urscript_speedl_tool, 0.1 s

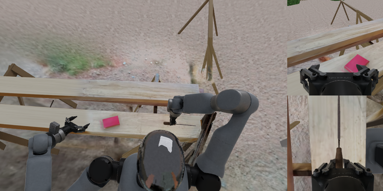R 212 1118 477, 0 100 1, -8 1 -100, 22. L -371 983 441, 39 58 71, 88 0 -48, 102. Camera 1150, 1 84 54, 100 -1 0

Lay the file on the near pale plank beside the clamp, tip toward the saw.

speedl(in_tool([0.001, -0.005, 0.034, 0.00, 0.00, 0.00]), a=5) # right
rq_move(232) # right
speedl(in_tool([0.000, 0.000, 0.000, 0.00, 0.00, 0.00]), a=5) # left
rq_move(0) # left
